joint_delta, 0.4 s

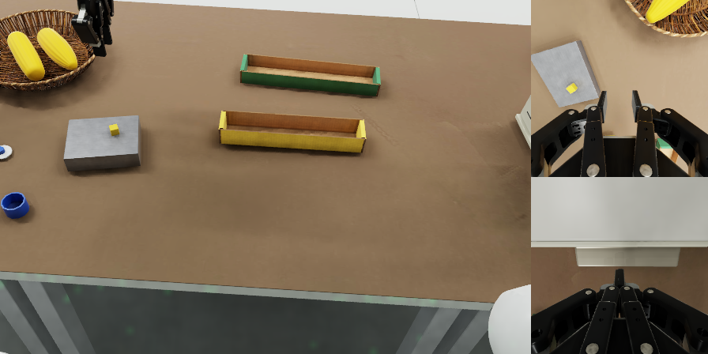R joints 4 -18 -22 -130 -5 112 75, 440 -525 213, 2 2 -100, -100 -3 -2, 0. L joints -16 5 2 -114 -3 118 -94, 562 279 153, 0 -1 -100, 100 -9 0, 35. Camera -246 -17 721, 66 -1 -75, 3 -100 4

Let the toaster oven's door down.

R491497495502484488487501 L500483504507506477480501
